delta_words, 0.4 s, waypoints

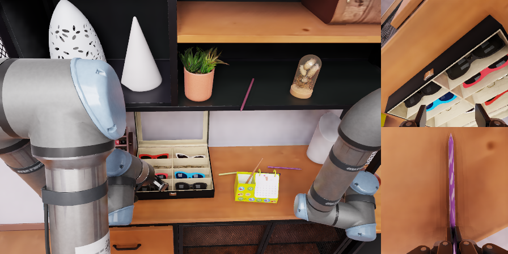R 569 925 601, 13 94 32, 93 0 -37, 6. L -109 788 624, 26 84 48, -78 -11 61, 62. Camera 947, 1 65 76, 100 -2 0

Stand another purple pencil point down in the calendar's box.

R up 22 close 6 L left 163 down 105 away 54 tipnear 26 cw 7 tipleft 16 open 1
